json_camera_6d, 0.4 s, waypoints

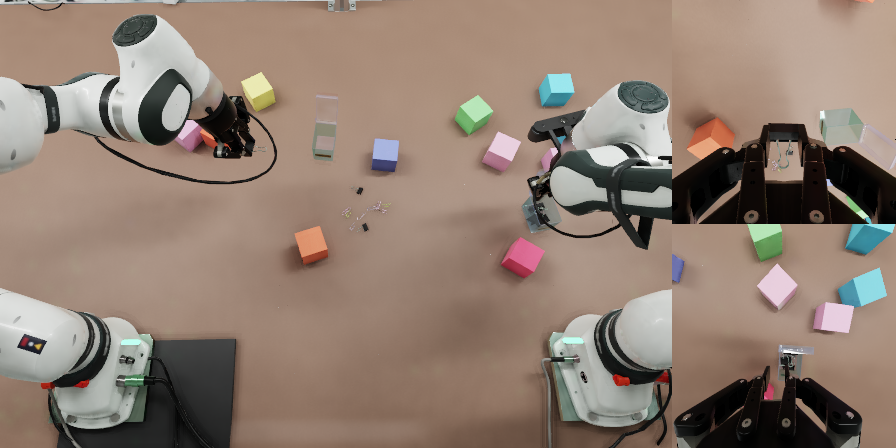R 454 -67 993, 2 34 94, 97 -25 7, 28. L -187 -164 959, 28 31 91, 18 -95 27, 29. Camera 1036, -1 -35 -94
{"right": {"position": [0.454, -0.067, 0.993], "rotation": [-0.261, -0.906, 0.334, 0.965, -0.251, 0.075], "gripper": 0.028}, "left": {"position": [-0.187, -0.164, 0.959], "rotation": [-0.944, -0.090, 0.317, 0.180, -0.946, 0.270], "gripper": 0.029}}

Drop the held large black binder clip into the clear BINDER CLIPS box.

{"right": {"position": [0.312, -0.100, 0.947], "rotation": [-0.616, -0.745, 0.256, 0.788, -0.578, 0.212], "gripper": 0.033}, "left": {"position": [-0.119, -0.166, 0.915], "rotation": [-0.935, 0.172, 0.311, -0.053, -0.933, 0.355], "gripper": 0.000}}
